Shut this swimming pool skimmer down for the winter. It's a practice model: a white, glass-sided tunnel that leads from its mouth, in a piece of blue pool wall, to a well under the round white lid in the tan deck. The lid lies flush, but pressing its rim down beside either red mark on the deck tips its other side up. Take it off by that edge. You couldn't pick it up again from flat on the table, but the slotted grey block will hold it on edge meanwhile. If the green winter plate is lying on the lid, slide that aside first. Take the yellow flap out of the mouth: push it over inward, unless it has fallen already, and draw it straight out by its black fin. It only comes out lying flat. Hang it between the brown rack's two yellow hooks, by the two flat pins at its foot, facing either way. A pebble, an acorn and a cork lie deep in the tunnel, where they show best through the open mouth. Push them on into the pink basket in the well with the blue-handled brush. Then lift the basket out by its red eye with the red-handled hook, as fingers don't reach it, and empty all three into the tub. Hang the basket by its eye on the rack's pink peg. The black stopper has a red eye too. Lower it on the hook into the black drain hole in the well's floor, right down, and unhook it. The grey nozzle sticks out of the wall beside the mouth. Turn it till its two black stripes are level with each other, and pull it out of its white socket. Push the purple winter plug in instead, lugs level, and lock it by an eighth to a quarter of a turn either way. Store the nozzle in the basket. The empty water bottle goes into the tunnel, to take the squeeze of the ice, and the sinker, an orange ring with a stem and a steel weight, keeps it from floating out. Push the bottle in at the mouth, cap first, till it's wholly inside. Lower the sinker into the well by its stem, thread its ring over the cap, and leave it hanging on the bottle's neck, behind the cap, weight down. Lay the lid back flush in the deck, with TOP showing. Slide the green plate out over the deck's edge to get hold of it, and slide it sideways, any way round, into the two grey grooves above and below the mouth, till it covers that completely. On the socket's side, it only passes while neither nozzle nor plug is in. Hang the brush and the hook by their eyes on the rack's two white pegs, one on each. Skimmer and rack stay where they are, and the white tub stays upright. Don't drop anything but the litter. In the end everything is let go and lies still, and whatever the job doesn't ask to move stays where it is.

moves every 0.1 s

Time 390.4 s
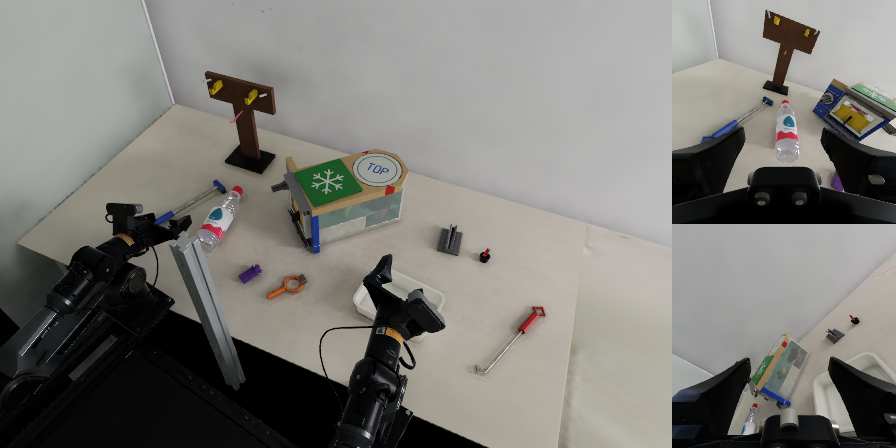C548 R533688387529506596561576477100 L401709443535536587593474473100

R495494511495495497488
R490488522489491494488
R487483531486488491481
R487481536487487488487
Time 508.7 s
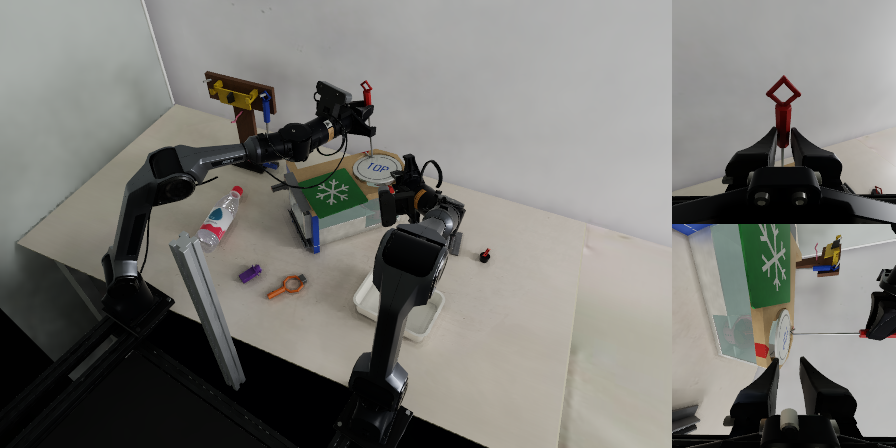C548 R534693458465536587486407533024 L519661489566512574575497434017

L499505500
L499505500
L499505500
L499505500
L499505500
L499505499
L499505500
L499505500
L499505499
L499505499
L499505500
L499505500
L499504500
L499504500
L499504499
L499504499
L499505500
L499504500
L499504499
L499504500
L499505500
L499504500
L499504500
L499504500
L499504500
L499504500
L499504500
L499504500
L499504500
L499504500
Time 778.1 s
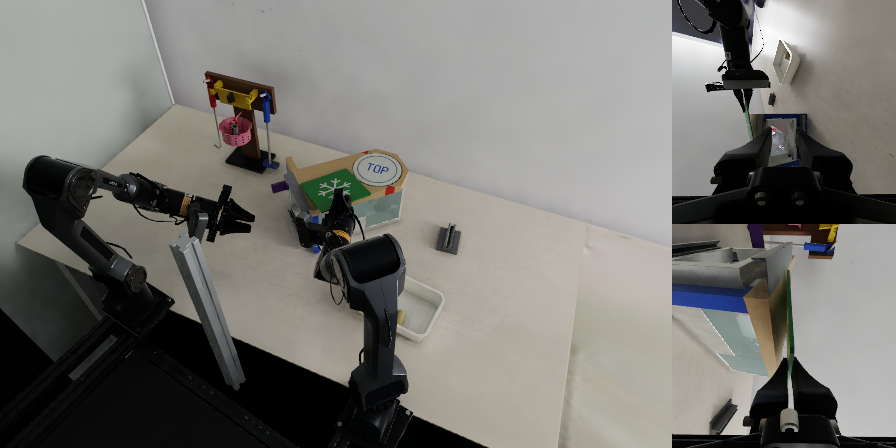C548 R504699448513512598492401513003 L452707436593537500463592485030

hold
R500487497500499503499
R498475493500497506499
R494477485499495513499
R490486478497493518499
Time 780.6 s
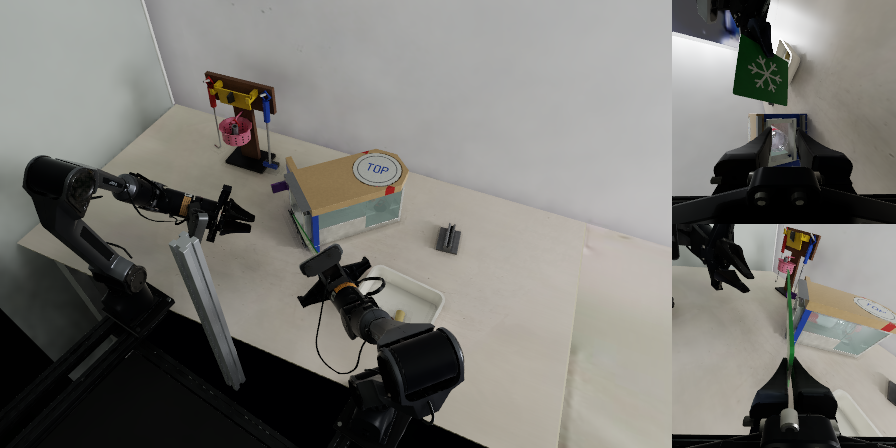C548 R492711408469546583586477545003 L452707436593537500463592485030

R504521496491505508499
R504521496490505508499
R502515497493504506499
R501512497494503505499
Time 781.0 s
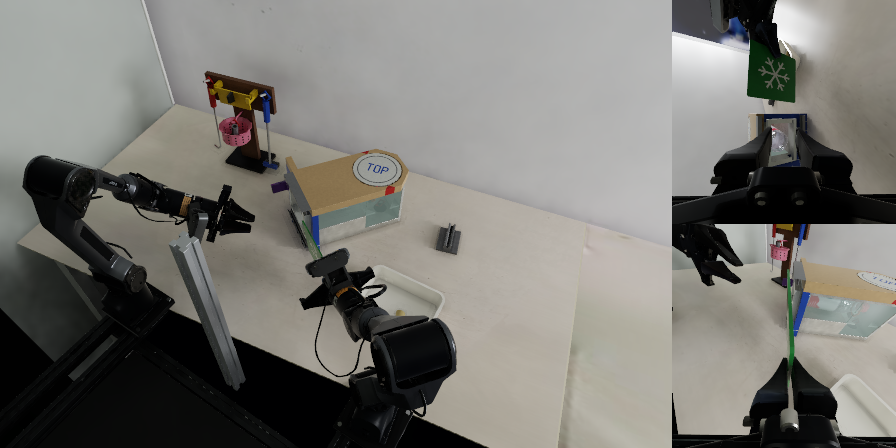C548 R494716406470552580590487541003 L452707436593537500463592485030

R501512497495502504499
R501512498495503505498
R501512498495502504499
R501511498495502504499
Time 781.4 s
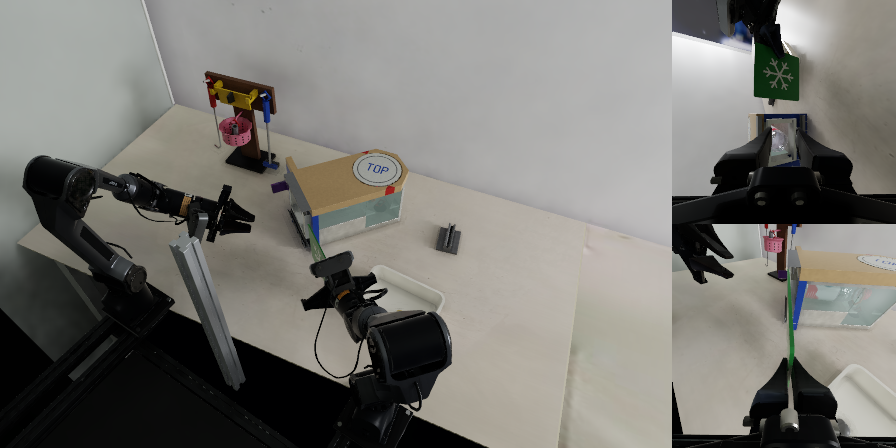C548 R495719406472555579592494538003 L452707436593537500463592485030

R500511497495502504499
R500510497495501504499
R499507498497500502499
R498505499
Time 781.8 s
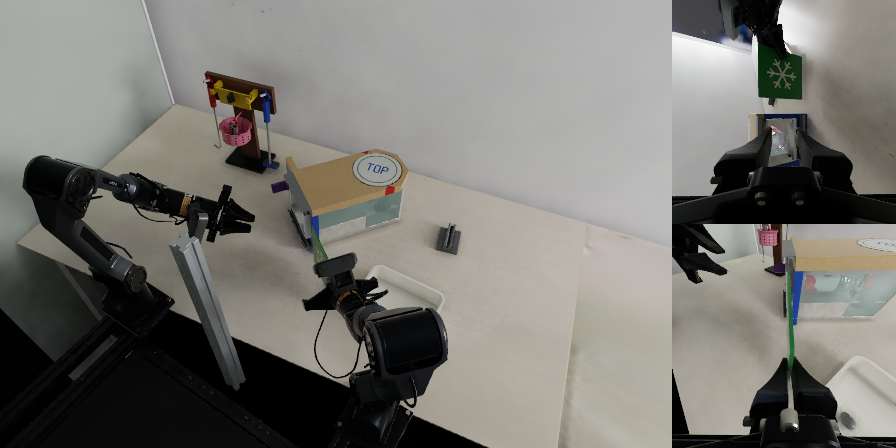C548 R496721405472557577594499535003 L452707436593537500463592485030

R497504499
R498503499
R498503499
R498503499
R498503499
R498503499
R498502499
R498502499
R498503499
R498502499
R498502500
R498502500
R498502500
R498502500
R498502500
R498502500
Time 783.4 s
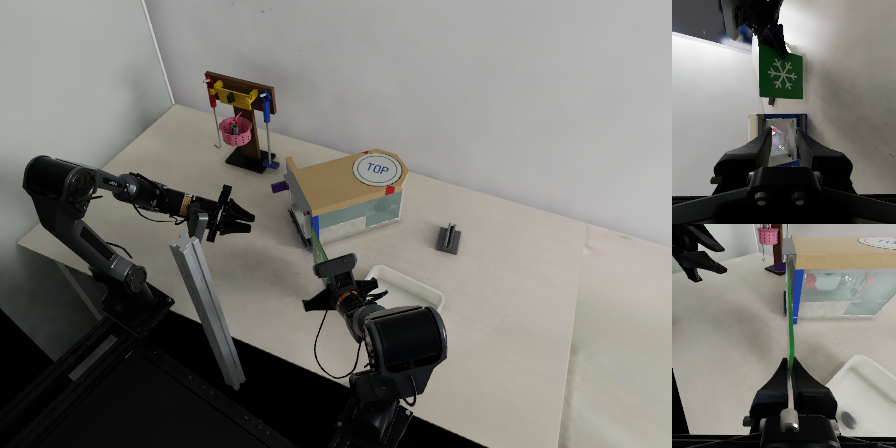C548 R496721405472558577593499535003 L452707436593537500463592485030

R498502500
hold
hold
hold
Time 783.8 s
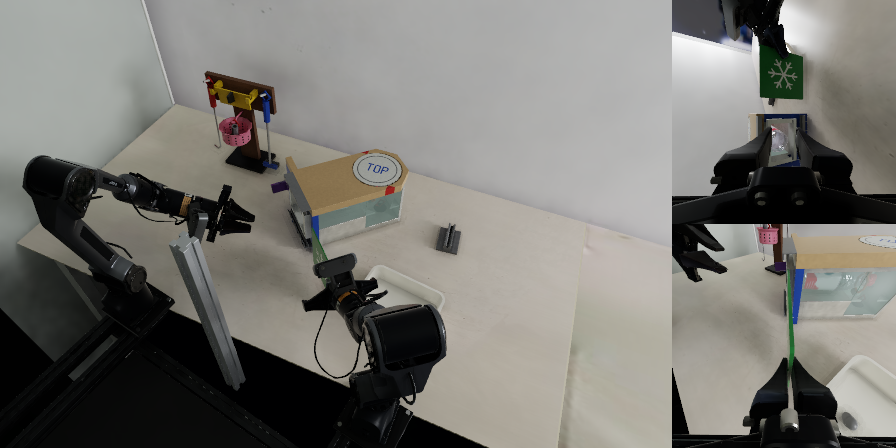C548 R495722405471558577593499536003 L452707436593537500463592485030

R496500504
R494499509502499501499
R493498514
R492495518
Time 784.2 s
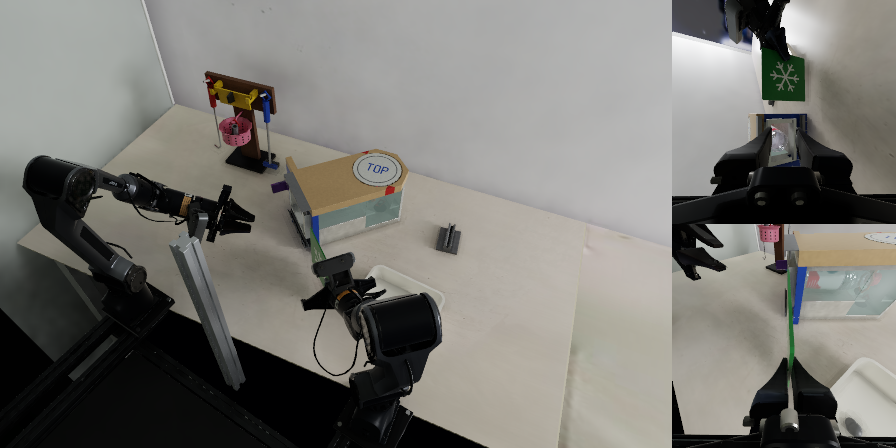C548 R494723407471558576593499536003 L452707436593537500463592485030

R494494513
R495495512
R495497511
R495497512
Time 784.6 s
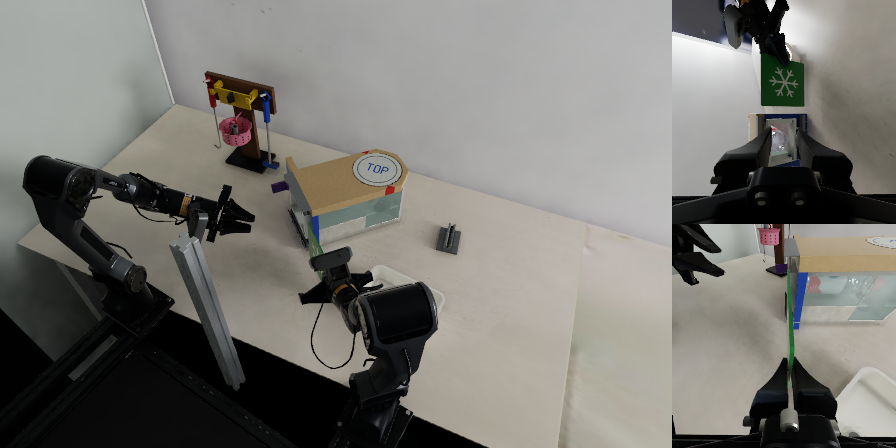C548 R493722410470557577593499536003 L452707436593537500463592485030

R495496512
R495496511
R495497511
R495497510
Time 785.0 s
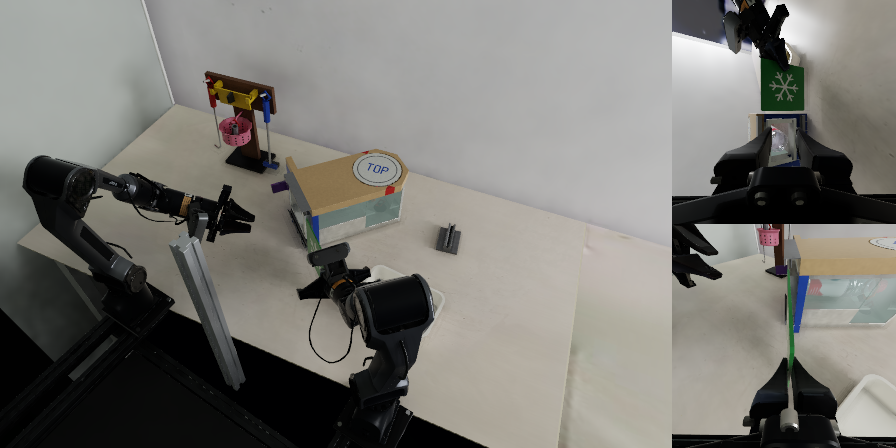C548 R492722413470557577593499536003 L452707436593537500463592485030

R496497507
R497496505
R498496503
R499497503
R498497503
R498497503
R498497503
R499496503
R498496503
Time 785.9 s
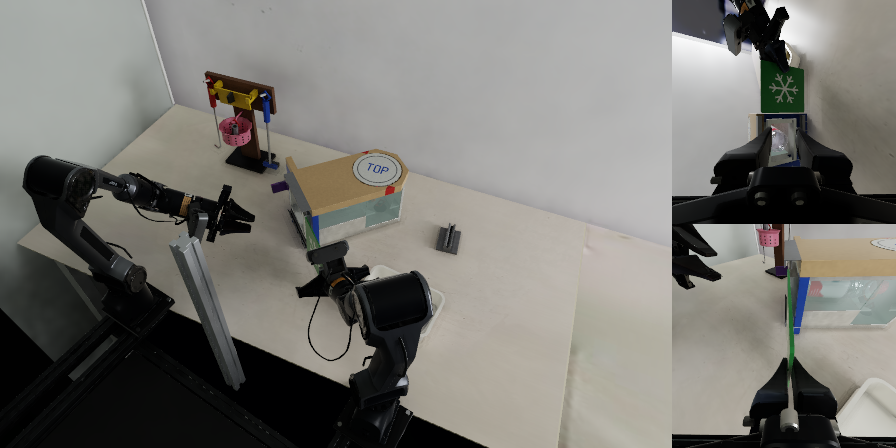C548 R491722414470557577593499536003 L452707436593537500463592485030

R499497503
R499498502
R499498502
R499498502
R499498502
R499498502
R499498502
R499498501
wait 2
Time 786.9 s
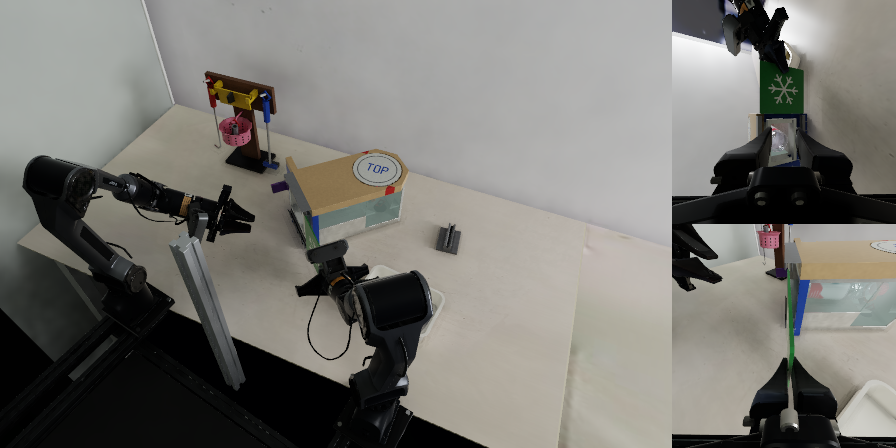C548 R491722415470556577593499536003 L452707436593537500463592485030

hold
R499499502
R499499504
R499499505
R499501504
R499501504
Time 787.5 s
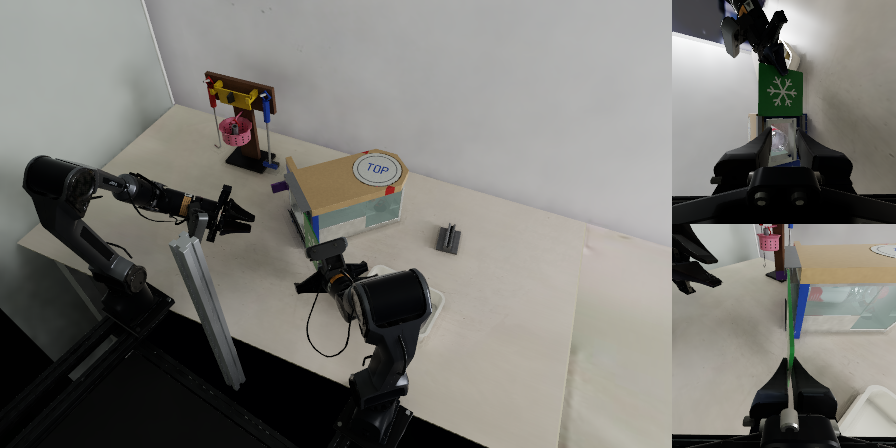C548 R490721416470556577593499536003 L452707436593537500463592485030

R498502504
R498501504
R498501504
R499501503
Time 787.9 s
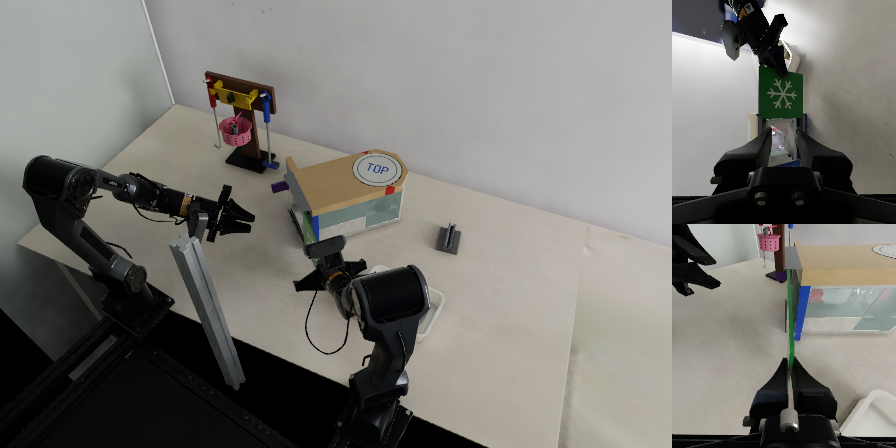C548 R490721418470556577593499536003 L452707436593537500463592485030

R500502501
hold
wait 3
R499500504
R497500509
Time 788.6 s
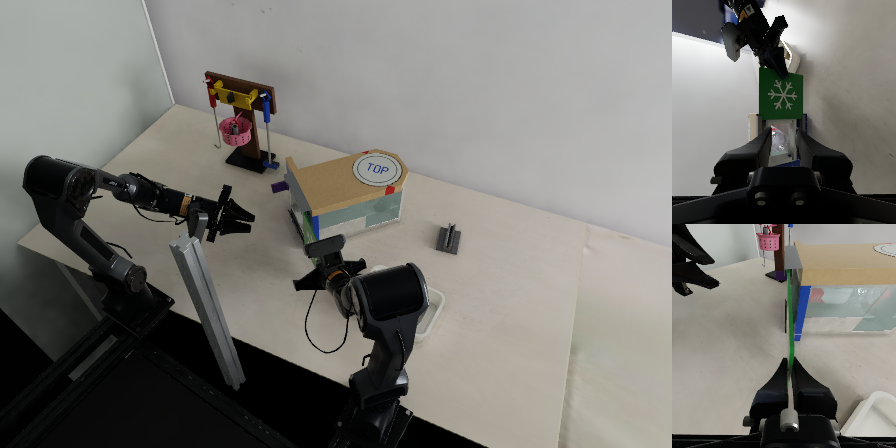C548 R489721419470556577593499536003 L452707436593537500463592485030

R496500512
R495500512
R493500517
R491500522
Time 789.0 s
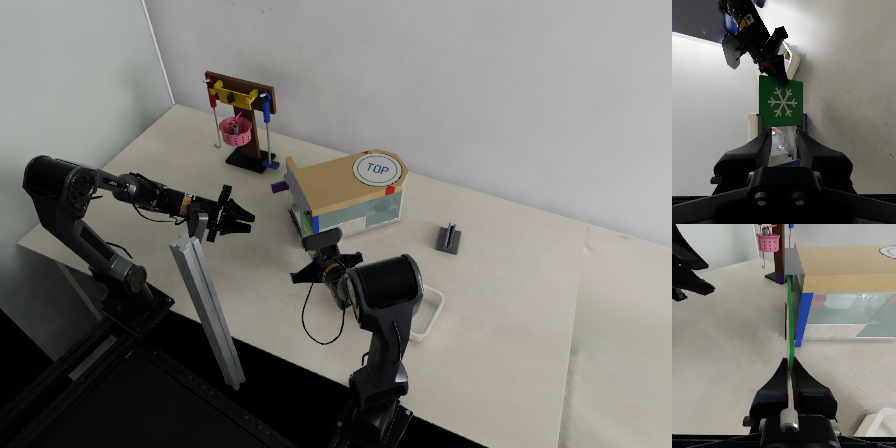C548 R487721424470556577593499537003 L452707436593537500463592485030

R490500526
R489500527
R489500527
R489500527
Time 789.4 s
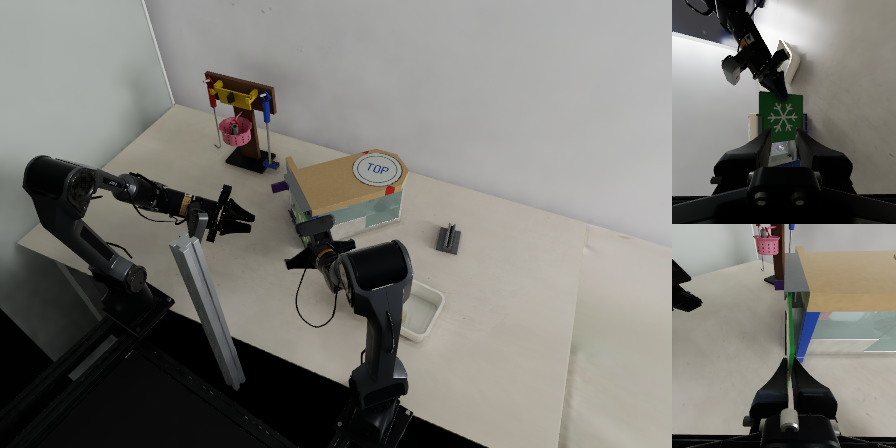C548 R483721433470556577593499537003 L452707436593537500463592485030

R490500527
R490500525
R493500518
R496500508499500499514
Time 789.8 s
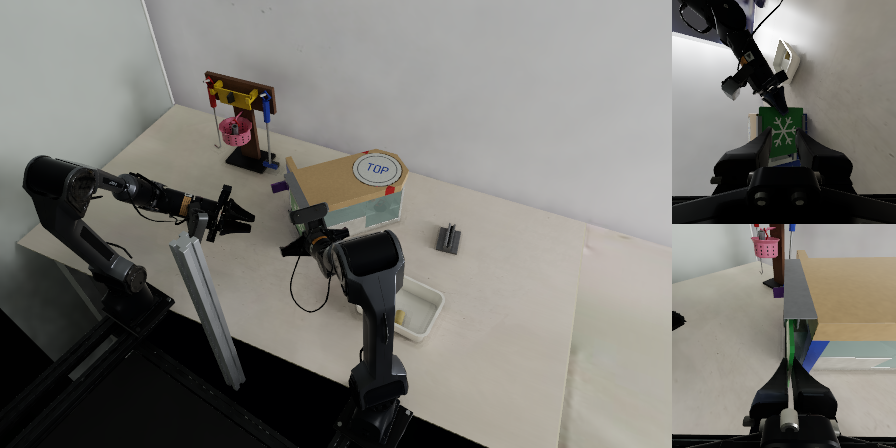C548 R480721441470556577593499537005 L452707436593537500463592485030

R499501502499500500512
R500501499499500500508
R501503498
R501503498
R501503498
R504502493
R506502488
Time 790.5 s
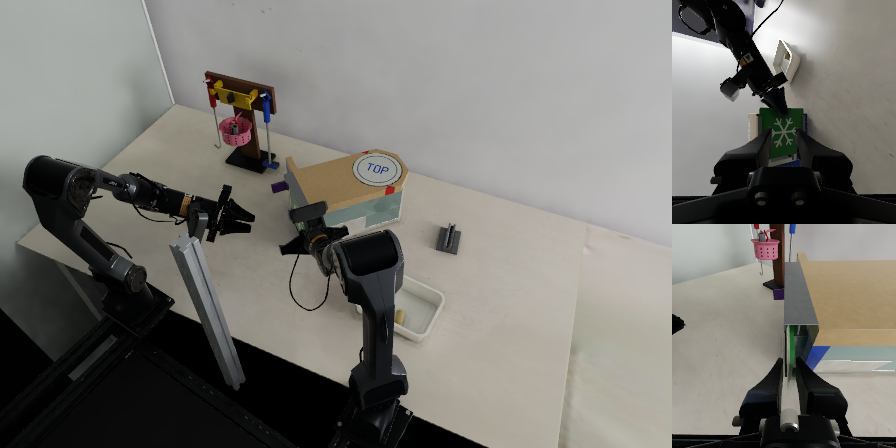C548 R480721442470556578593499537014 L452707436593537500463592485030

R506503485
R504501488
R504499489
R505499489
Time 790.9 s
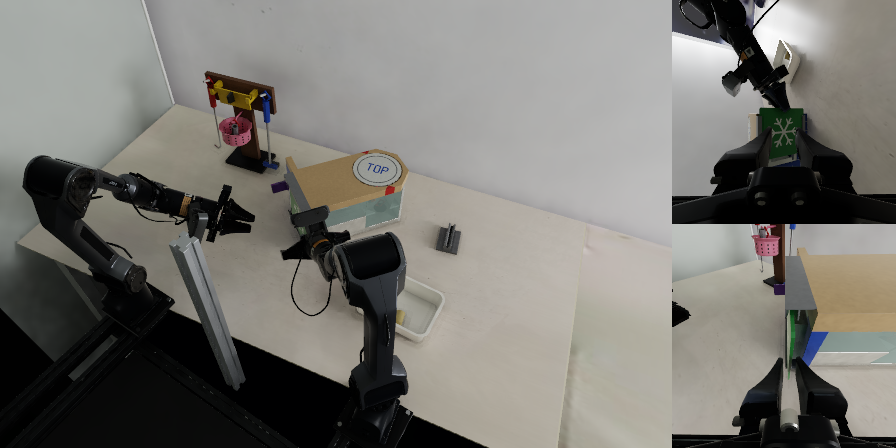C548 R481721438470556577593499537014 L452707436593537500463592485030

R505499488
R505500489
R506500489
R505500491
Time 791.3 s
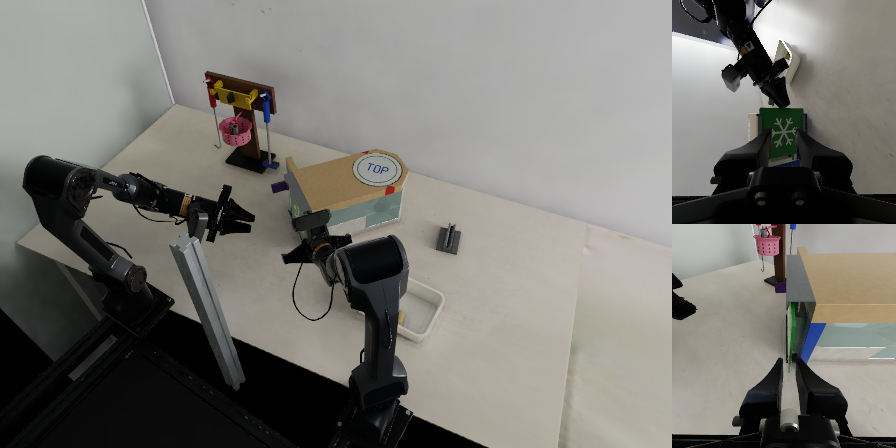C548 R482721436470556577593499537014 L452707436593537500463592485030

R504500493
R504499496
R503499497
R503500497
R503500497
R503500497
R503500497
R503500497
R503500497
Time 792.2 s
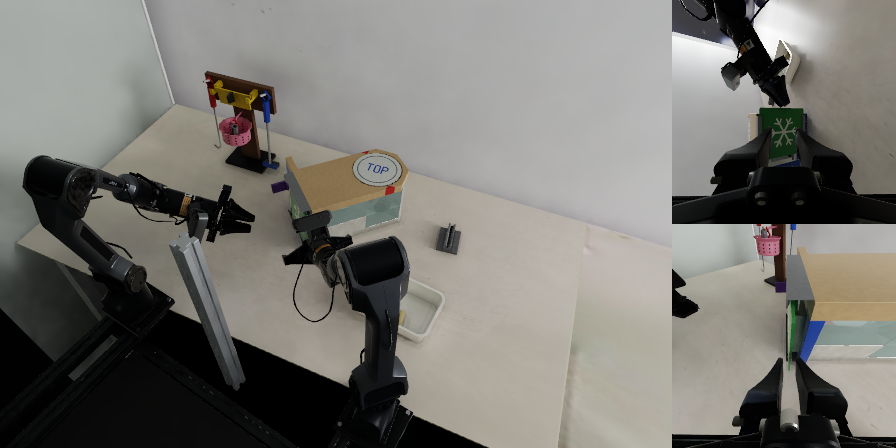C548 R482721435470556577593499537014 L452707436593537500463592485030

R503500497
R502500498
R501500498
hold
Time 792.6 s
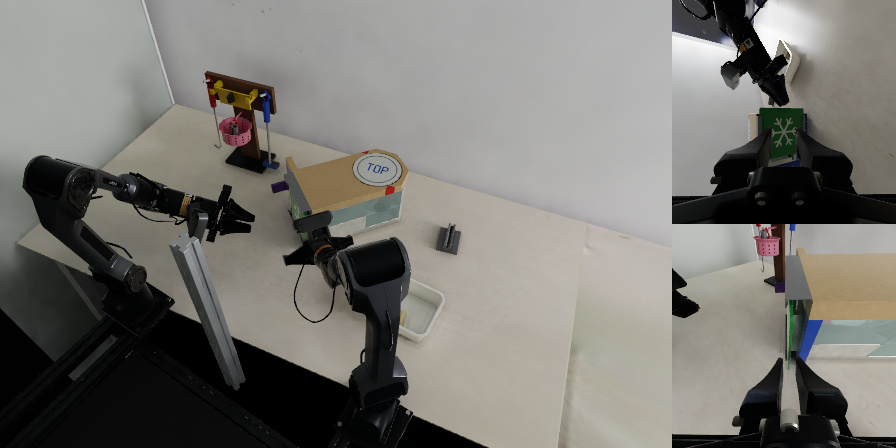C548 R483721435470556577593499537014 L452707436593537500463592485030

hold
R501501499
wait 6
R501501499500501499486
R500501499500501499486
hold
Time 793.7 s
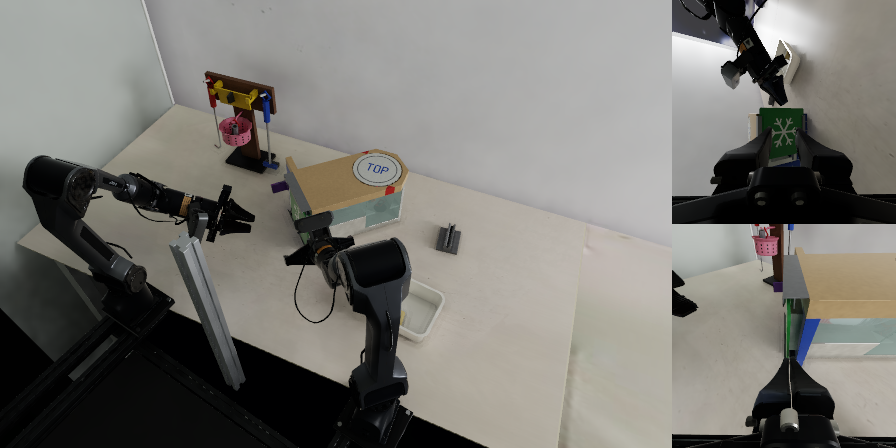C548 R484721435471556578593499536000 L452707436593537500463592485030

hold
hold
hold
R497501505
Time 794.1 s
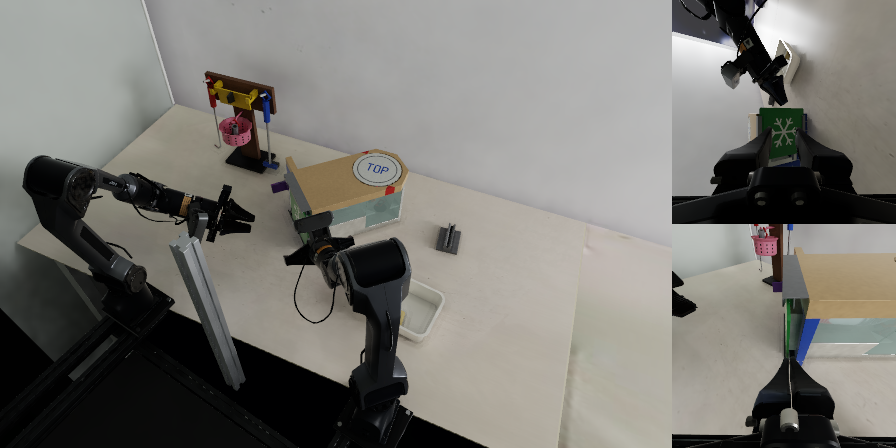C548 R483721435471556578593498536000 L452707436593537500463592485030

R495501510
R493501515
R492501517
R493501517
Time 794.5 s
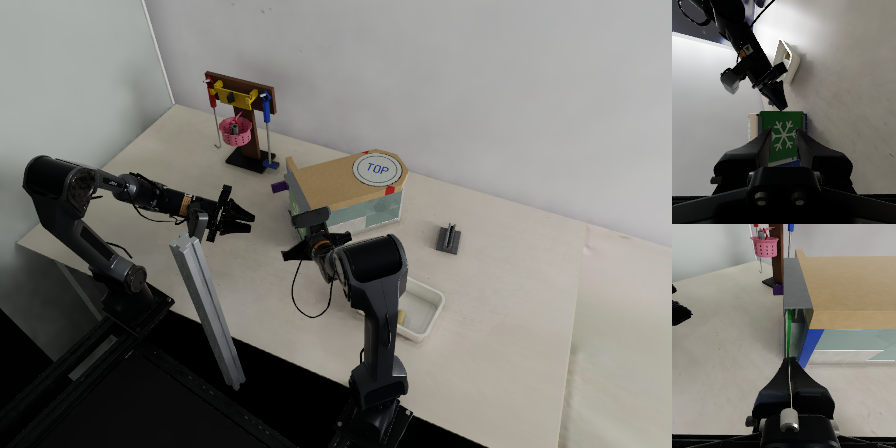C548 R482721438471556578593498536000 L452707436593537500463592485030

R493501517
R495502512
R496502507
R504500490500499500514
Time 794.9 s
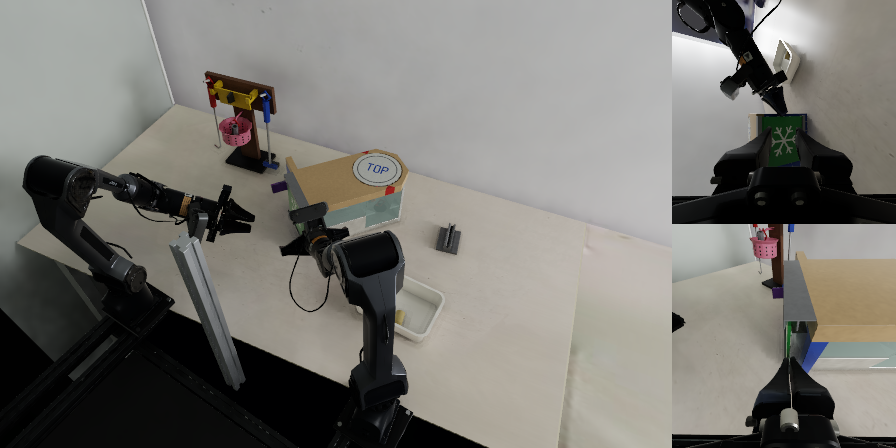C548 R481721441471556578593498536002 L452707436593537500463592485030

R510498476500499500513
R513496468500500501509
R510494477
R509490483501500501527
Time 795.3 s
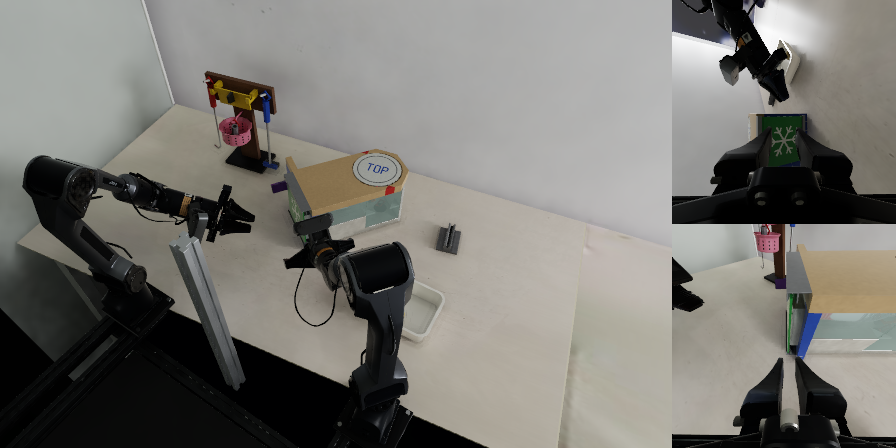C548 R484720431471557577593498537020 L452707436593537500463592485030

R508487485502500501527
R508488485501500501513
R507492487
R506495489
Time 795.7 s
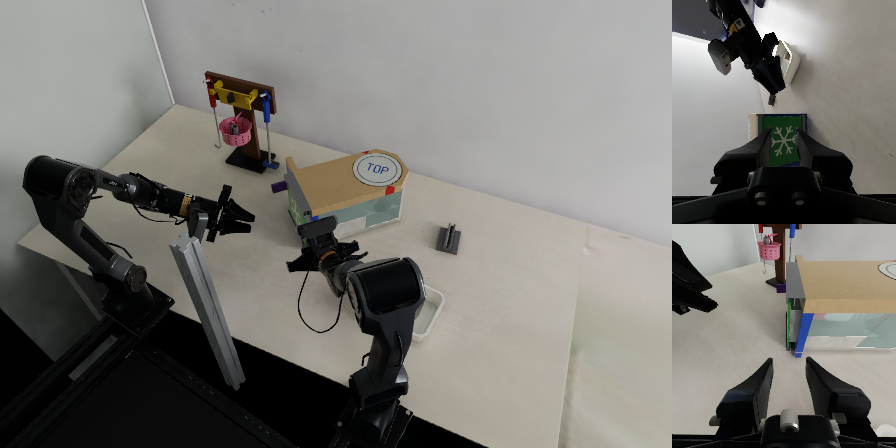C548 R486716427470556577593499537040 L452707436593537500463592485030

R505496491
R505496492
R505496493
R505496494
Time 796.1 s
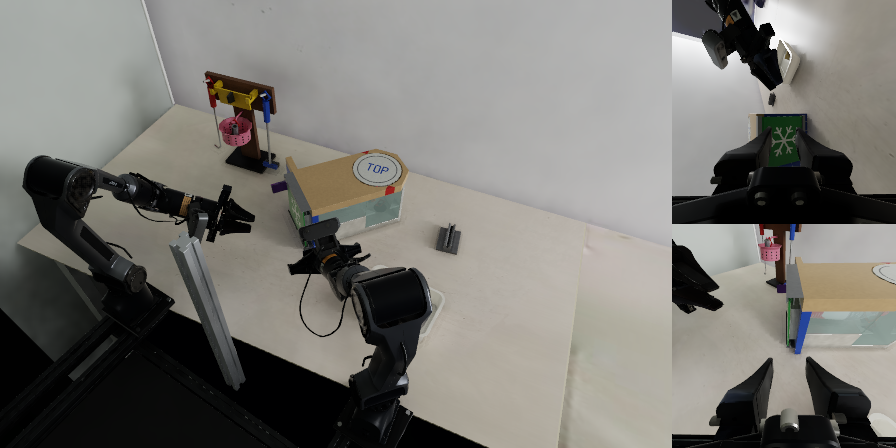C548 R487714424470556577593499537040 L452707436593537500463592485030

R505497494
R504498496
R503500498
R502500500
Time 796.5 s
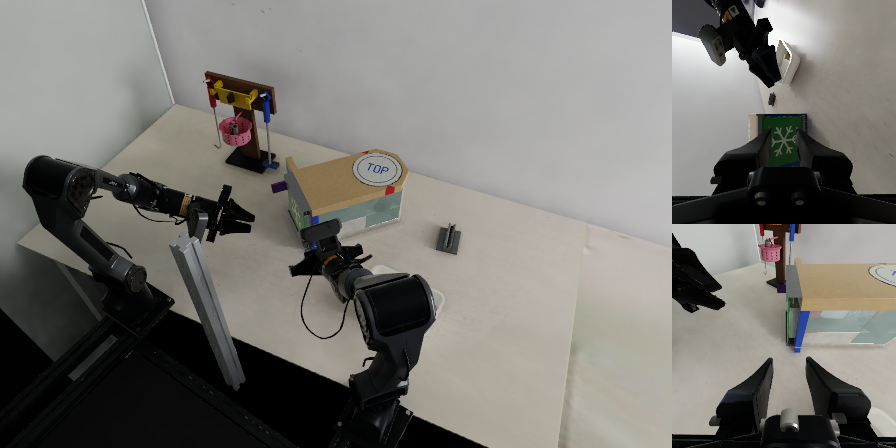C548 R488714422470556577593499537040 L452707436593537500463592485030

hold
hold
hold
hold
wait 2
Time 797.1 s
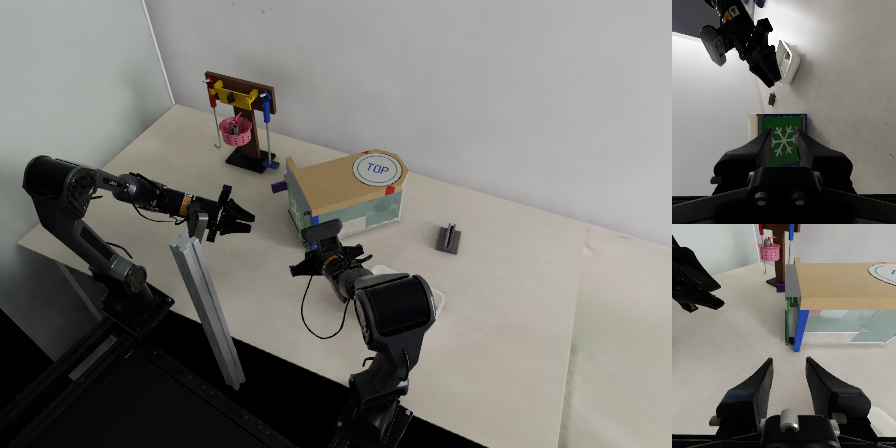C548 R488714422470556577593499537040 L452707436593537500463592485030

hold
hold
hold
hold
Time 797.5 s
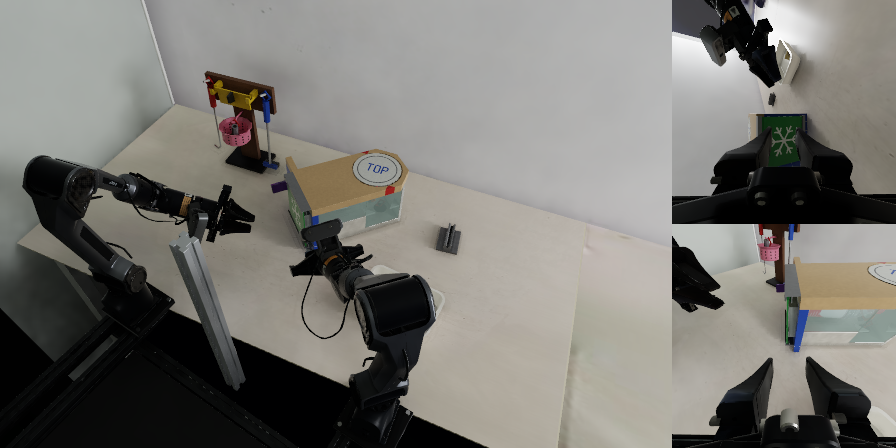C548 R488714422470556577593499537040 L452707436593537500463592485030

hold
hold
hold
hold
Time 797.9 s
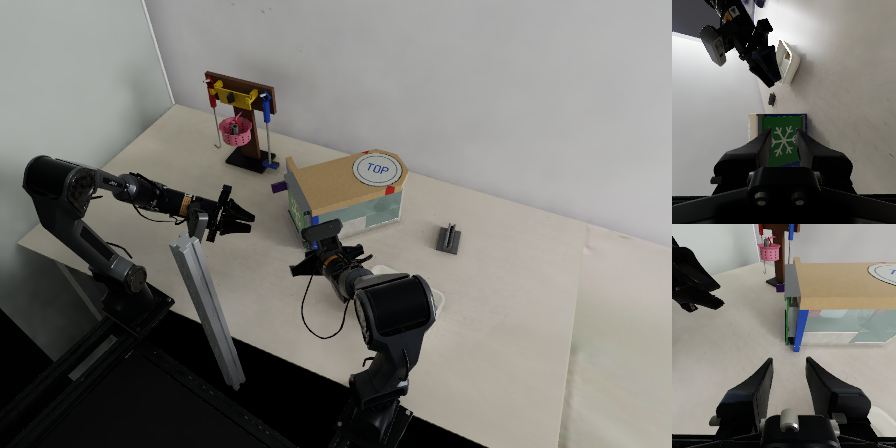C548 R488714422470556577593499537040 L452707436593537500463592485030

done
